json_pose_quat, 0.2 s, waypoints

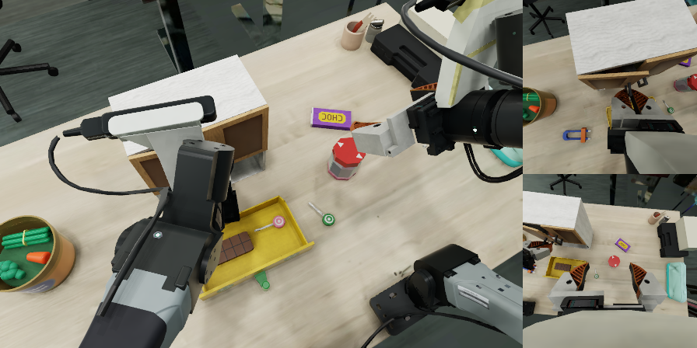R 239 -247 281, 70 6 -71, 9 -100 1, 108. L 322 33 157, 63 -20 -75, -30 -95 0, 8. Camera 66 58 659, 41 -21 -89, -46 -89 0
{"right": {"position": [0.239, -0.247, 0.281], "rotation": [0.013, -0.925, -0.044, -0.378], "gripper": 0.108}, "left": {"position": [0.322, 0.033, 0.157], "rotation": [0.054, 0.924, -0.142, 0.351], "gripper": 0.008}}

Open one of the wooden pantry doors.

{"right": {"position": [0.239, -0.248, 0.281]}, "left": {"position": [0.298, 0.051, 0.156], "rotation": [0.060, 0.920, -0.171, 0.346], "gripper": 0.003}}
